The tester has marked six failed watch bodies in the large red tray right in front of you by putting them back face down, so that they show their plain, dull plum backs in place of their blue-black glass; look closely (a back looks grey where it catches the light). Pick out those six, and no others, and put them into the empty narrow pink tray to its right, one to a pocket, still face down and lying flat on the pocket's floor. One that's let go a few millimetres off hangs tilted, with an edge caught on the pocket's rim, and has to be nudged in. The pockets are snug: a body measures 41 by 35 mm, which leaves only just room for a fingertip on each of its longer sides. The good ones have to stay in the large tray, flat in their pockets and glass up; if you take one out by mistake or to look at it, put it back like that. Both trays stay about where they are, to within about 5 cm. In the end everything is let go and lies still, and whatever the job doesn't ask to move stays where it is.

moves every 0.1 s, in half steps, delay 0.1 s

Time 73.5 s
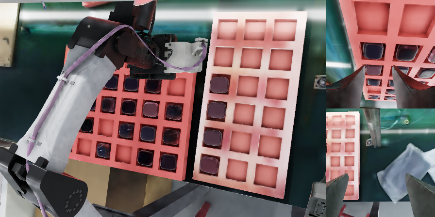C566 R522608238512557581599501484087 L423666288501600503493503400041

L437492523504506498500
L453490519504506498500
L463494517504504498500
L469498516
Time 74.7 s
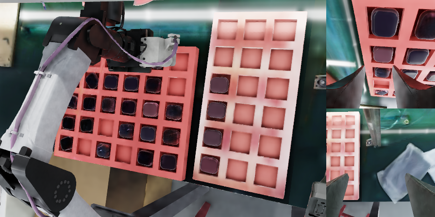C566 R522608238512557581599501484087 L410667293501600506490506401041

L484516499
L486514499
L486514499
L488512501
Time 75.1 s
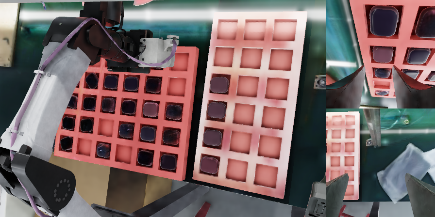C566 R522608238512557581599501484087 L409668293501600506488506401041

L494508500
hold
hold
hold
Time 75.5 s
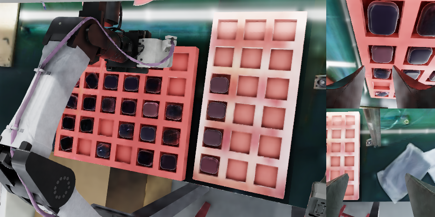C566 R522608238512557581599501484087 L408669293500600505488505401041

hold
L502506498498500498495
L502512498498502498495
L500510498
L500512496496500498500
L500514498496500500500
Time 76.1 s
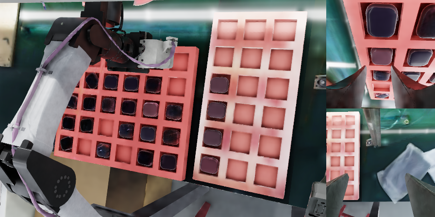C566 R522608238512557581599501484087 L408671293501600504488504401037

L500514498
L502508498
hold
hold
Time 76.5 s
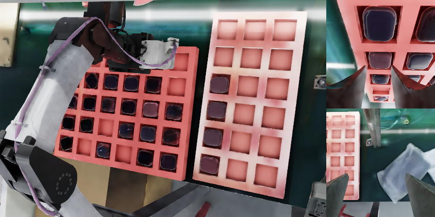C566 R522608238512557581599501484087 L408673293500600502488502401037

hold
L500512498496504500500
L502522498494508500500
L500524498492510501500
L502520498494506500500
L502516498496504500500
